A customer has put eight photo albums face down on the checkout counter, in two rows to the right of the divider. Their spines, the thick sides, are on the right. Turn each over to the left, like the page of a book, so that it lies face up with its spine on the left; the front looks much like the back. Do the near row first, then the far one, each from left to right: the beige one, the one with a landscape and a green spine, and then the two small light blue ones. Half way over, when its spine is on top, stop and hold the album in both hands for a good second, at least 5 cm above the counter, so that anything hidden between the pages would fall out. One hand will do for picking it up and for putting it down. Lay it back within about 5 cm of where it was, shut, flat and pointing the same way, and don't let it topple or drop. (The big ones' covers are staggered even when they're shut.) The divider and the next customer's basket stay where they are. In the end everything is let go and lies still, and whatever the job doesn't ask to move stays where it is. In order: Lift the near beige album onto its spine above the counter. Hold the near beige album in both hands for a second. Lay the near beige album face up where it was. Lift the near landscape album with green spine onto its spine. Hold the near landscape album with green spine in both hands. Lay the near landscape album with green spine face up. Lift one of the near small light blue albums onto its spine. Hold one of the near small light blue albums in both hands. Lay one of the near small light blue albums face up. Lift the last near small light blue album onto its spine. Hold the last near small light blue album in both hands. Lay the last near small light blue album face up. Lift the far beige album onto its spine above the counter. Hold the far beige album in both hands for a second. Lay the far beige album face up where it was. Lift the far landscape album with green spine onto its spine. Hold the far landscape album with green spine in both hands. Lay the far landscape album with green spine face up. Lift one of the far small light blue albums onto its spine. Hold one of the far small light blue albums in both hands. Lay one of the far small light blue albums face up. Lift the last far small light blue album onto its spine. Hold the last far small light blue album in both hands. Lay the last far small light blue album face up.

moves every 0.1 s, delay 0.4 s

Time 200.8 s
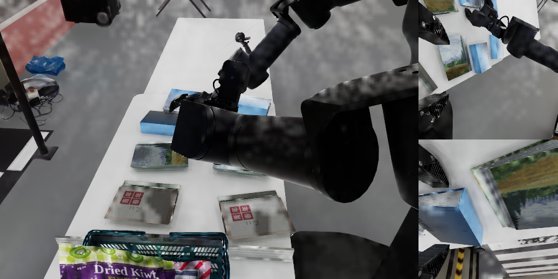C539 R469683503423562515441422522089e575581507 L520622410536560571589500455081e547546305

R502476499494499496500
R494468503493498496495
R487470503493498496495
R478481510494498497500
R474491512495499499500
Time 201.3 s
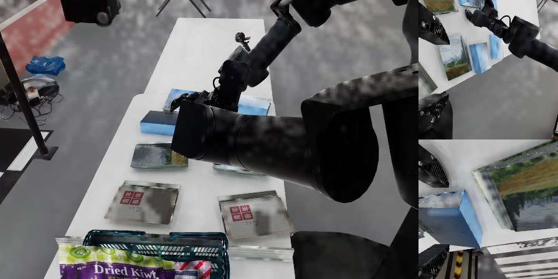C539 R470681503425565513439425524089e576579509 L520622410536560571589500455081e547546305

R481497512497500500500
R484499510498500499500
R484500510498500498500
R483499510498500499500
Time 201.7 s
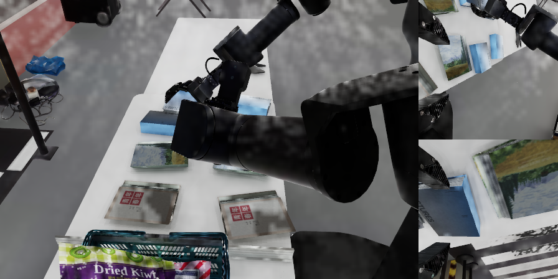C539 R464673505429571503433432529085e575573512 L520622410536560571589500455081e547546305

R487498509
R493501506
R496504502
R498506500
